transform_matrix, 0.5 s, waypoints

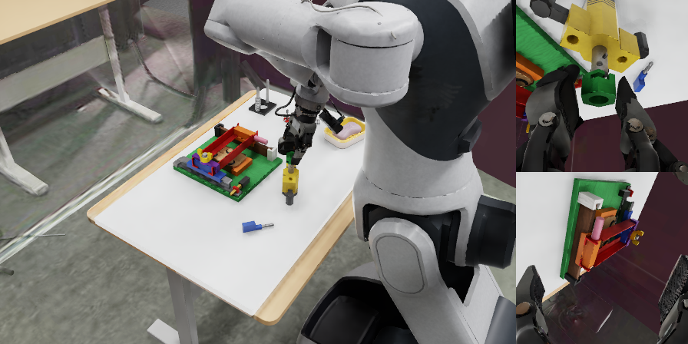R 367 -228 155, -9 80 -59, -26 55 79, 108. L 257 -15 121, 13 23 -96, -87 50 0, 30. Camera -219 846 883, 43 -64 -64, -83 -56 0
right matrix: -0.960 -0.264 -0.089 0.367 -0.226 0.551 0.804 -0.228 -0.163 0.792 -0.589 0.155; gripper: 0.108
left matrix: -0.479 -0.868 0.129 0.257 -0.837 0.497 0.228 -0.015 -0.262 0.001 -0.965 0.121; gripper: 0.030

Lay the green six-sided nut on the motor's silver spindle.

right matrix: -0.961 -0.264 -0.089 0.366 -0.226 0.551 0.803 -0.228 -0.163 0.792 -0.589 0.155; gripper: 0.109
left matrix: -0.480 -0.867 0.131 0.257 -0.837 0.498 0.230 -0.014 -0.264 0.001 -0.964 0.110; gripper: 0.000
